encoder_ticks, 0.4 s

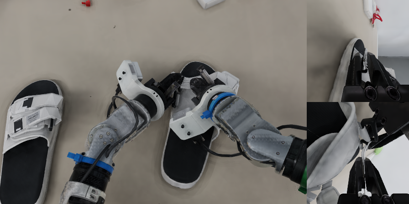R joints -71 -50 75 0 -26 25 33, 415 -83 65, 76 23 -61, 42 54 73, 2. L joints -58 6 -14 45 -93 26 15, 439 -46 49, 69 -62 -38, 9 -44 89, 9. Camera 83 28 661, 45 -4 -89, -8 -100 0
1237,1474,2896,2049,1749,2332,2421,2,1389,2119,1886,2562,992,2345,2218,9

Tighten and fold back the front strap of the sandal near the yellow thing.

1238,1475,2896,2046,1748,2334,2421,0,1388,2120,1884,2562,993,2345,2217,0
